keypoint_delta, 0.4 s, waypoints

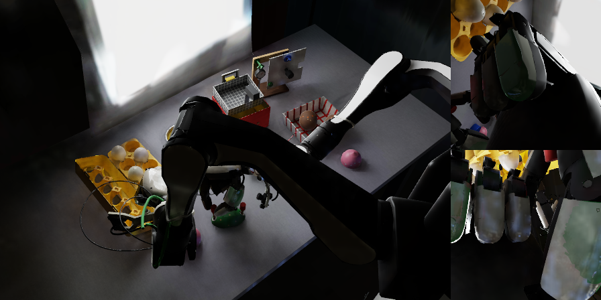R -29 897 539, -54 44 -72, 76 -10 -64, 12, tips 37 89 76, 40 51 80, 23 72 13, 39 70 2, 56 70 -11. L -151 867 511, 5 99 16, -9 -16 98, 74, tips 20 -123 78, 19 -23 83, 15 -74 14, 32 -74 2, 48 -75 -9. Camera 959, 0 78 63, 100 0 0

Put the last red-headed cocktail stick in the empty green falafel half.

R501513502510498492492500507t500500500i500500500 L500500500500501496500499504t500500500i500500500
